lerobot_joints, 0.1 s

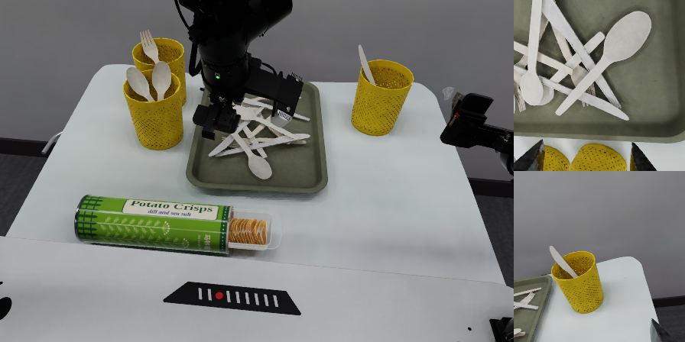R joints 3 1 -1 -7 0 12, 242 -293 202, 98 5 -18, 1 -98 -22, 88. L joints -44 111 77 -39 -13 61, 321 33 108, 31 -4 -95, -92 25 -31, 52. Camera -166 -13 507, 68 0 -73, 4 -100 3
{"right_j1.pos": 2.8, "right_j2.pos": 0.8, "right_j3.pos": -0.7, "right_j4.pos": -6.7, "right_j5.pos": -0.5, "right_j6.pos": 12.4, "right_grip.pos": 100, "left_j1.pos": -43.7, "left_j2.pos": 111.0, "left_j3.pos": 76.8, "left_j4.pos": -38.6, "left_j5.pos": -12.7, "left_j6.pos": 61.2, "left_grip.pos": 60}

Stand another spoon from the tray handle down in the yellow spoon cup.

{"right_j1.pos": 2.8, "right_j2.pos": 0.8, "right_j3.pos": -0.7, "right_j4.pos": -6.7, "right_j5.pos": -0.5, "right_j6.pos": 12.4, "right_grip.pos": 100, "left_j1.pos": -44.4, "left_j2.pos": 115.2, "left_j3.pos": 82.5, "left_j4.pos": -44.9, "left_j5.pos": -10.0, "left_j6.pos": 70.3, "left_grip.pos": 61}
